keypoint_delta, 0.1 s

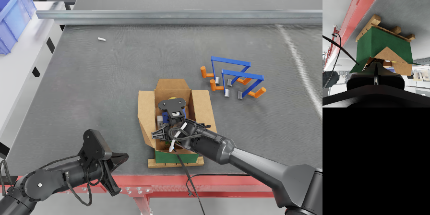R 42 620 340, -10 84 53, -98 0 -18, 22. L -108 553 214, 66 57 49, -59 -1 81, 0. Camera 746, 0 82 57, 100 1 0

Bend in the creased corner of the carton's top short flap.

R502511501478503492522502501 L500500500500500500500500500
